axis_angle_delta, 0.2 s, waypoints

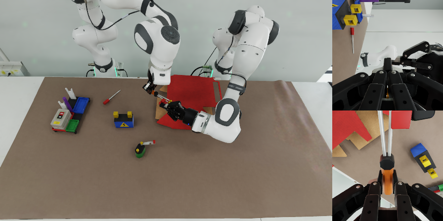R 419 -83 195, -15 -21 -97, 79 -61 1, 18. L 503 -27 188, -47 -88 0, 1 0 100, 1. Camera 1059 -56 891, -60 5 -80, 3 100 4

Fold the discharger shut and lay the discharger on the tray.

right position: 1.1 0.5 0.0; rotation: 0.30 0.07 -0.95 3.1; gripper: 0.0
left position: -0.4 0.2 0.0; rotation: 0.13 -0.15 -0.98 0.6; gripper: 0.1
